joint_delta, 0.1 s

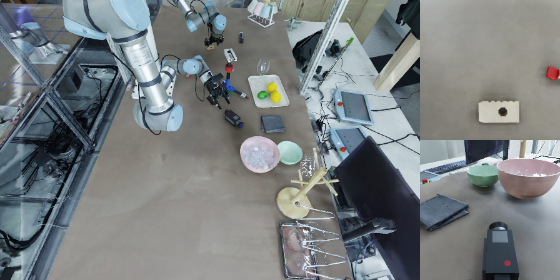R joints 18 -52 93 -122 56 131, 475 -234 75, 58 -60 -55, -72 -69 0, 65. L joints -35 -110 -106 -61 -107 -163, 370 418 62, -19 51 -84, 94 35 0, 74. Camera 439 -1150 1009, -3 58 -82, 100 6 0

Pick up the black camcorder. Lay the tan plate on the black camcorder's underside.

R521480467569504477501 L505545510446496495500
